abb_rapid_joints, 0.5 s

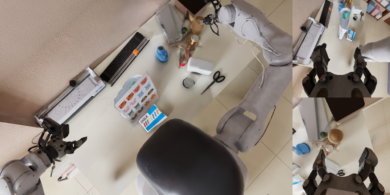R joints 68 -24 -101 -72 39 2 32, 413 -674 163, 40 -19 -90, -43 -90 0, 110. L joints 21 -24 -38 -98 -23 -39 -69, 409 184 338, 5 -79 -61, -91 -29 30, 79. Camera 187 18 1236, 15 -14 -98, -70 -72 0
T_ROB_R: MoveAbsJ [67.7,-24.1,-100.8,-72.2,39.1,2.2,32.0], vmax, fine, tool0;
T_ROB_R: g_MoveTo 109.8;
T_ROB_L: MoveAbsJ [21.4,-23.5,-38.4,-98.1,-22.7,-39.0,-68.5], vmax, fine, tool0;
T_ROB_L: g_MoveTo 79.3;

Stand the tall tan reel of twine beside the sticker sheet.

T_ROB_R: g_MoveTo 110.4;
T_ROB_L: MoveAbsJ [21.5,-21.8,-38.4,-98.3,-23.0,-39.7,-67.6], vmax, fine, tool0;
T_ROB_L: g_MoveTo 80.2;
